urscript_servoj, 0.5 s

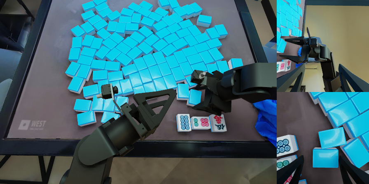R joints -61 13 63 -37 -42 54 45, 577 -75 40, 11 42 -90, 97 -26 -1, 66. L joints 20 -8 -9 92 102 20 -43, 518 52 189, 58 -81 1, 0 1 100, 64. Camera 418 111 485, 37 0 -93, -1 -100 -1
servoj([-1.0607, 0.2305, 1.1072, -0.6472, -0.7375, 0.9356, 0.7804]) # right
rq_move(86) # right
servoj([0.3460, -0.1348, -0.1652, 1.6025, 1.7752, 0.3503, -0.7556]) # left
rq_move(91) # left

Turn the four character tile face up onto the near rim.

servoj([-1.0699, 0.1896, 1.1351, -0.5397, -0.6646, 0.9658, 0.6834]) # right
rq_move(84) # right
rq_move(89) # left
